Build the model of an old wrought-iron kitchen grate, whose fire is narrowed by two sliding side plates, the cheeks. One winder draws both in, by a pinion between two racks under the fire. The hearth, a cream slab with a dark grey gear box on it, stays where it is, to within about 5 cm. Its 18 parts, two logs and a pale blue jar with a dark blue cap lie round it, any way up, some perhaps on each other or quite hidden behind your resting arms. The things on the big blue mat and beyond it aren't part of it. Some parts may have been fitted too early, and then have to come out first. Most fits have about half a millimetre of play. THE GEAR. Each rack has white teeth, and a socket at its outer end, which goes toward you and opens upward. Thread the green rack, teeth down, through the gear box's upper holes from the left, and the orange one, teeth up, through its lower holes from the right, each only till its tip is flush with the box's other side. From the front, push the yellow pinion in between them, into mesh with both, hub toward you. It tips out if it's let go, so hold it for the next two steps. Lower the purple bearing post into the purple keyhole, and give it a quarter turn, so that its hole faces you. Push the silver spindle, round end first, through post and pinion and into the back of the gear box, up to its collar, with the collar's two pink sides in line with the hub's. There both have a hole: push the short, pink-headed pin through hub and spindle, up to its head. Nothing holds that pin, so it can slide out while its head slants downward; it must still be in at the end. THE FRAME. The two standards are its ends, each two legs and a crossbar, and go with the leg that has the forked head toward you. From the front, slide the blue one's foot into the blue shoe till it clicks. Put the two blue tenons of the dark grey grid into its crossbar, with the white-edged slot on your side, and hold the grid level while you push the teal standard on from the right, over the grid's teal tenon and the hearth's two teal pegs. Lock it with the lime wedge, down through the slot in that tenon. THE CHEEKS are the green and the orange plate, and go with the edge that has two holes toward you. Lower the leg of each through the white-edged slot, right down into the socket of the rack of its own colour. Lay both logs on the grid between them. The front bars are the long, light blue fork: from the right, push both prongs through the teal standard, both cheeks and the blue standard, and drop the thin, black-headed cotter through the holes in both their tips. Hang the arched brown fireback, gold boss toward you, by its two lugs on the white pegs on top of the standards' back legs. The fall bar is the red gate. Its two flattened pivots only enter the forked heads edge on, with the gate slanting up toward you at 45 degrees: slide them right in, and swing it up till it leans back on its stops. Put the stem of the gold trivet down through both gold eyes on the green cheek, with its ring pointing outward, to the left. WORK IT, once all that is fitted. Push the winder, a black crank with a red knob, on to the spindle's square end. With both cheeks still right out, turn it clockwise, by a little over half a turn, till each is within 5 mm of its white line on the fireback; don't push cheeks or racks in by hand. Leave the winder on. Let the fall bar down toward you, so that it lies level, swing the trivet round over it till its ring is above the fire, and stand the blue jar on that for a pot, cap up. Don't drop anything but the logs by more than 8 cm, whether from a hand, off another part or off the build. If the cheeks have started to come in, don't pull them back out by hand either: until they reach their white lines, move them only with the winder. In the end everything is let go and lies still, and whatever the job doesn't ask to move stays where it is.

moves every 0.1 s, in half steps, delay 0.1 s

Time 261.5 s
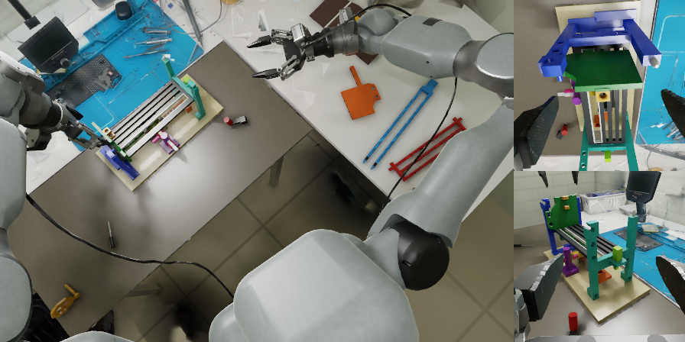C574 R495716377403517484484501599080e611652332 L410715332519597517430501571083e422617237

hold
hold
hold
hold
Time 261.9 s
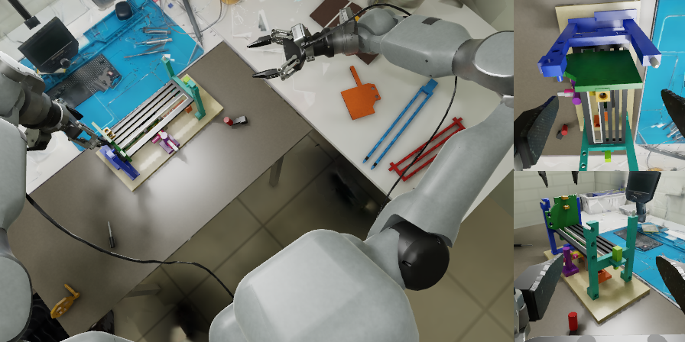C574 R495716377403517484484500599080e611650332 L410715332519597517430501571083e421617237

hold
R518508495502510496521 L498502499506488496500
R536518488501520494521 L497504501511478492500
R563532474494530495515 L499504497513466486500
